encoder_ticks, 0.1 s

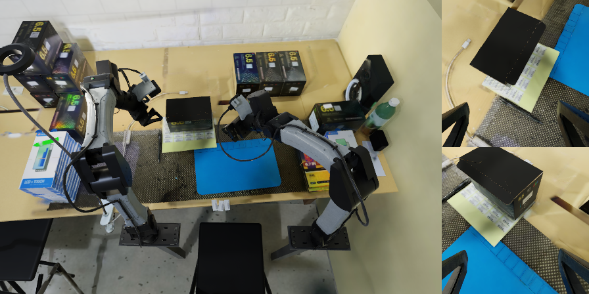R joints 35 100 76 -20 -12 -8, 377 8 164, 45 58 -68, 76 -65 -5, 98. L joints 13 102 100 -72 33 62, 391 297 221, 35 -48 -80, -80 -60 0, 95. Camera -139 45 948, 47 1 -89, 2 -100 0
2446,3188,2910,1823,1908,1957,98,2195,3204,3181,1233,2426,2751,95

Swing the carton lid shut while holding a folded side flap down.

2439,3166,2910,1867,1908,1956,98,2205,3162,3173,1183,2390,2761,98
